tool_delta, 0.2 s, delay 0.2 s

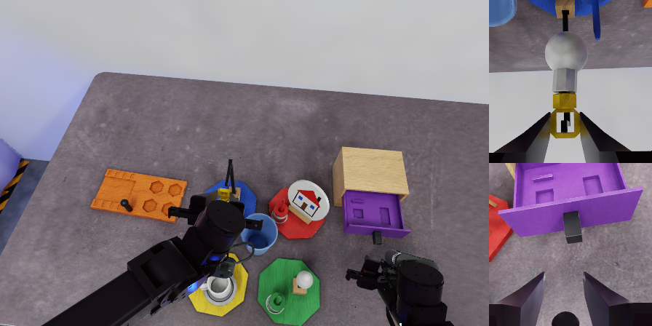R 278 696 161, 2 71 71, 97 17 -20, 35. L -48 576 266, 13 55 82, -99 -2 17, 25. Camera 782, -1 86 51, 100 1 0

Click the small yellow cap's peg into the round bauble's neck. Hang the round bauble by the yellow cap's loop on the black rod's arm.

R515512519495521477499 L497498498500499501490
